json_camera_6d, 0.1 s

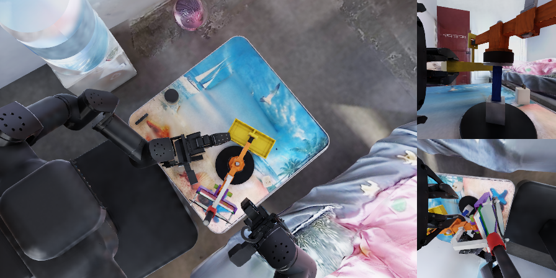R 127 210 1241, -22 -30 93, -67 -64 -37, 31. L 65 -7 1388, 97 -24 4, -1 12 99, 23. Camera 1497, 0 -12 -99
{"right": {"position": [0.127, 0.210, 1.241], "rotation": [-0.705, 0.706, 0.057, -0.673, -0.643, -0.366], "gripper": 0.031}, "left": {"position": [0.065, -0.007, 1.388], "rotation": [0.247, 0.962, -0.115, -0.012, 0.121, 0.993], "gripper": 0.023}}

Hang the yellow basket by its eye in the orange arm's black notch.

{"right": {"position": [0.127, 0.210, 1.241], "rotation": [-0.706, 0.706, 0.056, -0.672, -0.644, -0.366], "gripper": 0.032}, "left": {"position": [0.062, -0.001, 1.388], "rotation": [0.242, 0.963, -0.115, -0.012, 0.122, 0.992], "gripper": 0.000}}
